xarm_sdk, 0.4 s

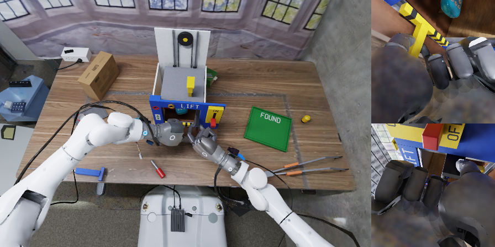R 499 -47 156, 99 13 -11, 4 -79 -61, 17, tips -49 -148 236, -48 -174 236, -21 -141 139, -5 -146 136, 10 -156 126. L 494 51 110, 69 -6 -73, -7 -100 2, 14, tips -42 151 224, -44 175 224, -19 147 133, 2 149 132, 19 156 121. Camera 150 12 880, 44 -1 -90, 1 -100 2
right.set_servo_cartesian([499.0, -46.7, 155.9, -100.2, -51.3, -74.4])
right.set_gripper_position(154)
right.move_thumb(-48.7, -147.8, 236.1)
right.move_index(-47.6, -174.4, 236.2)
right.move_middle(-21.2, -141.3, 138.7)
right.move_ring(-5.4, -146.1, 136.0)
right.move_little(9.6, -155.5, 126.1)
left.set_servo_cartesian([493.7, 51.3, 109.9, 178.8, -43.5, -3.4])
left.set_gripper_position(120)
left.move_thumb(-42.2, 151.3, 224.0)
left.move_index(-43.6, 174.6, 224.0)
left.move_middle(-18.8, 147.2, 132.8)
left.move_ring(2.5, 148.6, 132.3)
left.move_little(18.6, 156.4, 121.3)

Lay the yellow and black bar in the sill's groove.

right.set_gripper_position(0)
right.move_thumb(-49.0, -147.0, 236.4)
right.move_index(-47.6, -174.3, 236.2)
left.set_servo_cartesian([509.5, 53.1, 98.4, 178.5, -44.3, -4.0])
left.set_gripper_position(0)
left.move_thumb(-42.1, 151.4, 224.0)
left.move_index(-43.5, 174.3, 223.8)
